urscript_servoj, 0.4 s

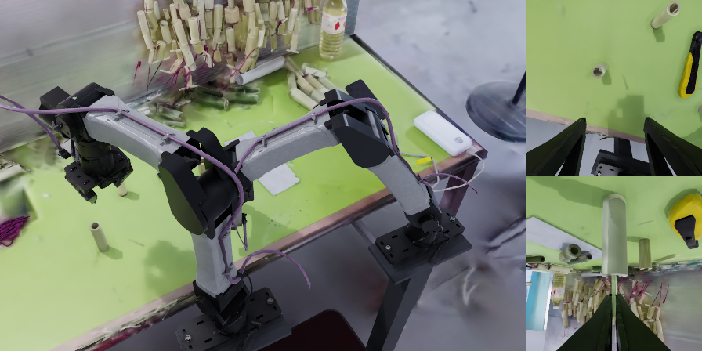R joints 69 125 96 -61 51 -91, 273 110 111, 73 -28 -62, 35 94 -1, 3. L joints 27 90 86 -76 1 7, 279 369 206, 17 6 -98, 34 -94 0, 52. Camera -454 382 1014, 59 -29 -75, -44 -90 0
servoj([1.2026, 2.1819, 1.6770, -1.0573, 0.8986, -1.5925]) # right
rq_move(248) # right
servoj([0.4687, 1.5751, 1.4989, -1.3196, 0.0195, 0.1217]) # left
rq_move(107) # left

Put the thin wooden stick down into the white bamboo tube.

servoj([1.2013, 2.2001, 1.6533, -1.0104, 0.8941, -1.5947]) # right
rq_move(255) # right
rq_move(103) # left
